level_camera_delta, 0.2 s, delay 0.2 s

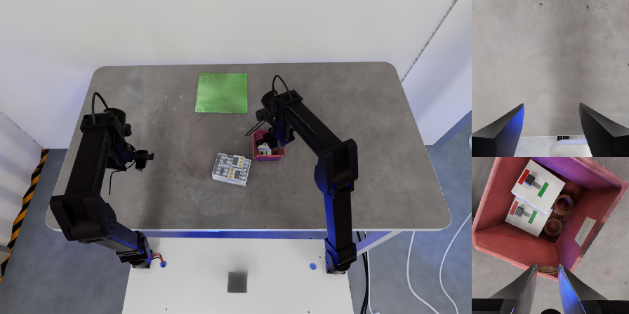R 127 876 531, 0 100 0, 91 0 41, 20. L -348 819 419, 0 100 0, 100 0 -2, 51. Camera 968, -2 87 49, 100 2 0

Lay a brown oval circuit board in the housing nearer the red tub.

R383508482499418499495 L500500500500500500499
